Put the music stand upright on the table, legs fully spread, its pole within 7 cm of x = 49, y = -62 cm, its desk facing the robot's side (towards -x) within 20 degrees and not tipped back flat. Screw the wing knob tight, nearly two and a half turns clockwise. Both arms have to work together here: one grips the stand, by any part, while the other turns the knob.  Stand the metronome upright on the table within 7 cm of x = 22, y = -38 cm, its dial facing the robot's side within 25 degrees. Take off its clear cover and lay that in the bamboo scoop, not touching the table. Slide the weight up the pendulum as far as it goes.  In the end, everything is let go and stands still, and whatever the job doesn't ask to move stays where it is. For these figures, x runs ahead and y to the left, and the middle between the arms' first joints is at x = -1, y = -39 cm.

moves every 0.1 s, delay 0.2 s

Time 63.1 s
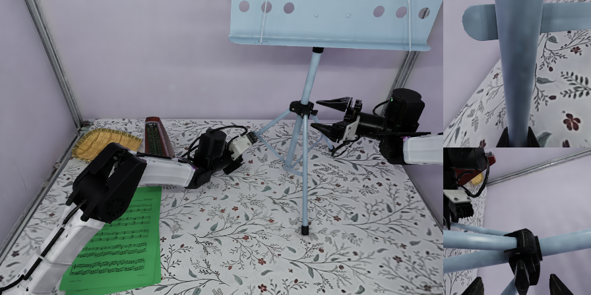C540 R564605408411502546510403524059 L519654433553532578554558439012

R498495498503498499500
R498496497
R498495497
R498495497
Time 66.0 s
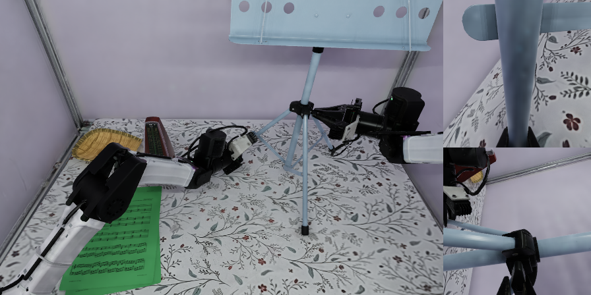C540 R564605409411501546509403521012 L519654433553532578554558439012

R499499498430499535500
R499499498425500537500
R500498498423500538500
R500497498422500539500
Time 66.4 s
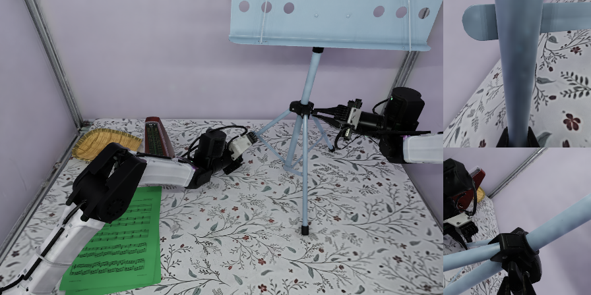C540 R564605408411502546531429563012 L519654433553532578554558439012

R500497498421500539500
R500496499421501539500
R501496500421502539500
R501496501421502539500
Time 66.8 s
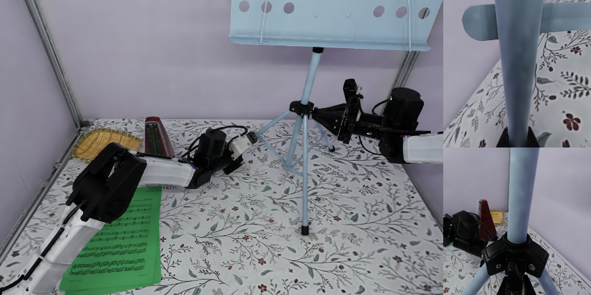C540 R563605408410502544544501590012 L519654433553532578554558439012

R502496502421503539500
R502496503420504538500
R503497504420504538500
R503497505419504538500
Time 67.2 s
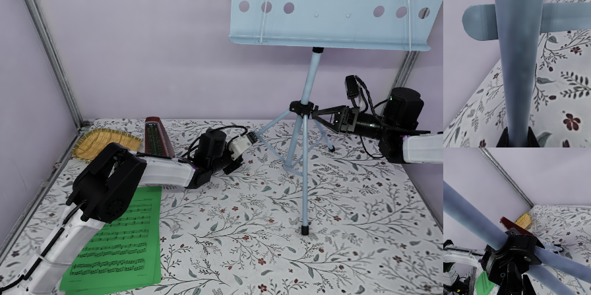C540 R563605407409502542530573562012 L519654433553532578554558439012

R504498505419504538500
R504499505439505528500
R504500505460505518500
R504501505479505510500
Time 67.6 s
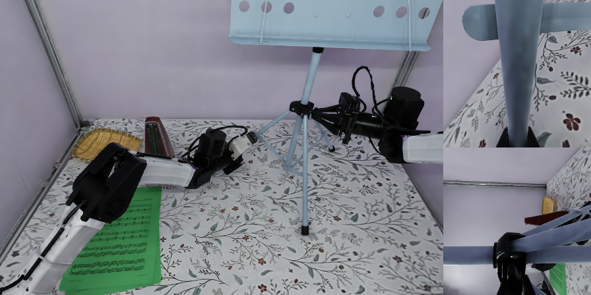C540 R562604407409501541503600505012 L519654433553532578554558439012

R504501505488505505500
R504501505493504503500
R504501504496504502500
R504501503497504501500
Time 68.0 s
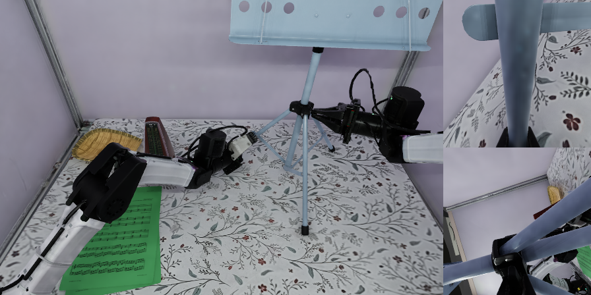C540 R563604407409501542489596474012 L519654433553532578554558439012

R504501504498504501500
R504501503498504501500
R504501503498504501500
R504501504499504500500
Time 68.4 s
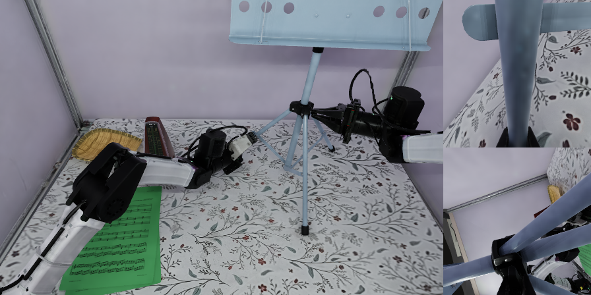C540 R563604407409501542488595472012 L519654433553532578554558439012

R504501504499504500500
R504501503499504500500
R504501504499504500500
R504501503499504500500
R504501503499504500500
R504502504499504500500
R504502504499504500500
R504502503499504500500
R504501503499504500500
R504501503499504500500
R503502503499503500500
R503501503499503500500
R503501503499503500500
R503501503499503500500
R509501501499503500540
R514501498499503500540
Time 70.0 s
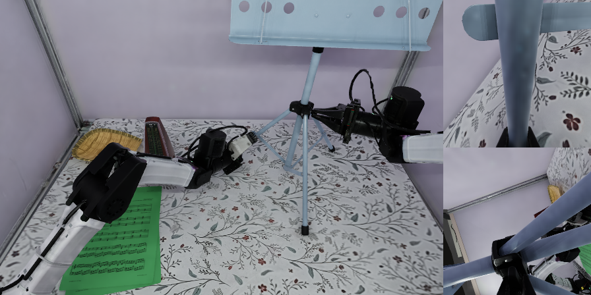C540 R563604408409501542487595471012 L519654433553532578554558439012

R517500496521503490535
R516500493543502480510
R517498492562502472506
R515495491573501467500
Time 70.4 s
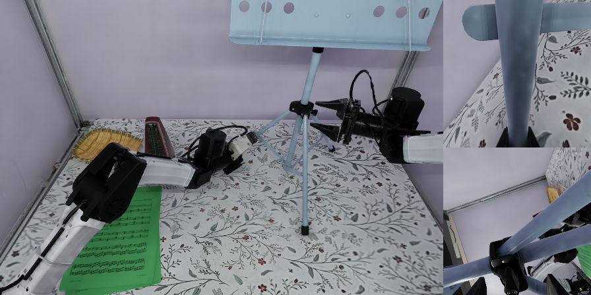C540 R564605408410502543490597476056 L519654433553532578554558439012

R511491492579500464500
R508488492583499462500
R506488492585499461500
R505488493585499461500
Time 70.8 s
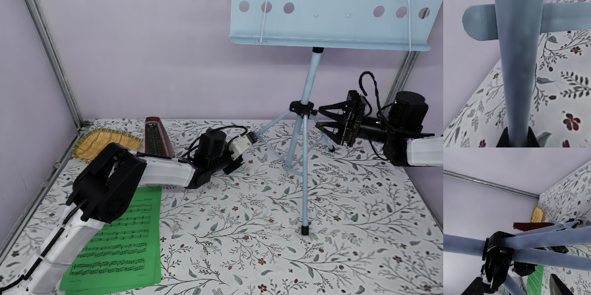C540 R567607408411503545519593531059 L519654433553532578554558439012

R503489494585499461500
R502490495585499460500
R499490496586499460500
R496490497586499460500
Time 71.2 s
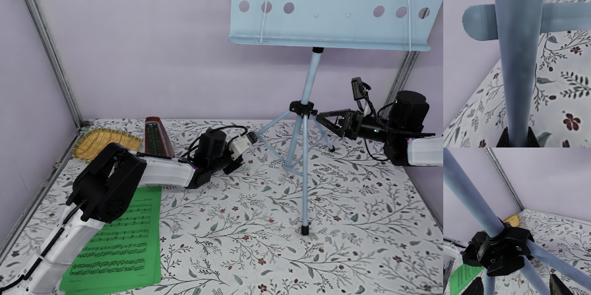C540 R567607407411503545543538582059 L519654433553532578554558439012

R495490499586499460500
R493490501586499461500
R491490502585499461500
R490490504585499461500
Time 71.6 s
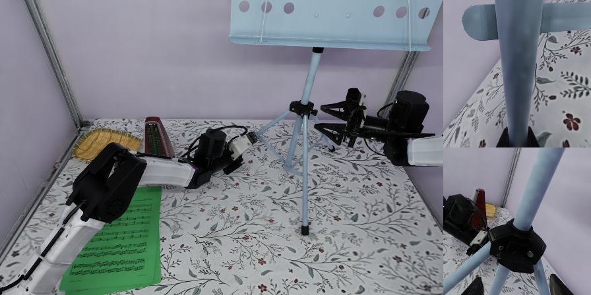C540 R566607407411503545540459582059 L519654433553532578554558439012

R494493504563500471500
R497495504541501482500
R500499503522501490500
R501500502511501495500
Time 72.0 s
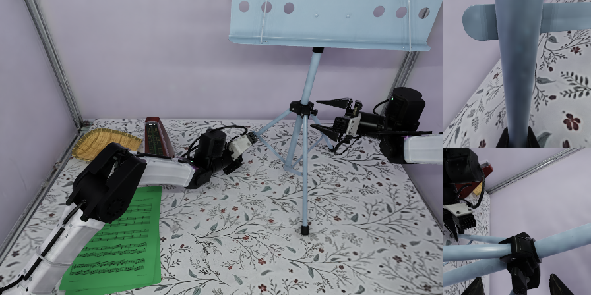C540 R563604407410502544515407534059 L519654433553532578554558439012

R500500502506501498500
R500500502503501499500
R500500502
hold
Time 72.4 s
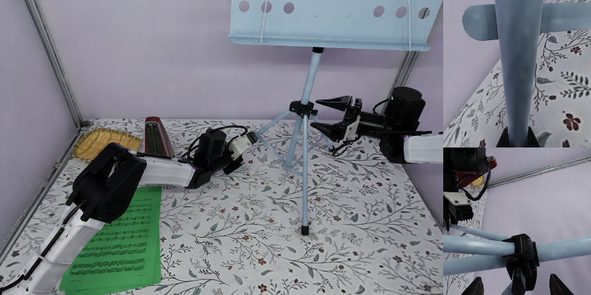C540 R563604407410502544509403522059 L519654433553532578554558439012

hold
hold
R500500501501501500460
R500500501501501500460
